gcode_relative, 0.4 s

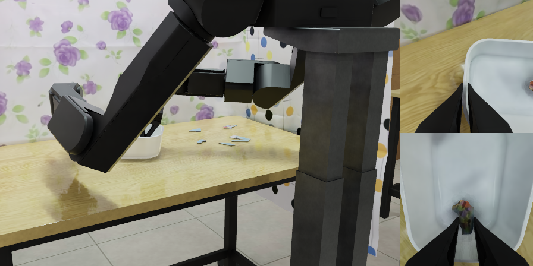R 484 131 49, 11 24 -96, 88 -48 -2, 28. L 561 308 62, 56 -27 -78, -43 -90 0, 8. Camera -642 637 381, 82 -51 -25, -52 -85 0

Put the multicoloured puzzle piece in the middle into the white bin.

T1 G91 G1 X1.0 Y-0.6 Z-9.0 A-0.4 B0.1 C0.2 S22.7
T2 G91 G1 X0.0 Y0.0 Z0.0 A0.0 B0.0 C0.0 S2.7
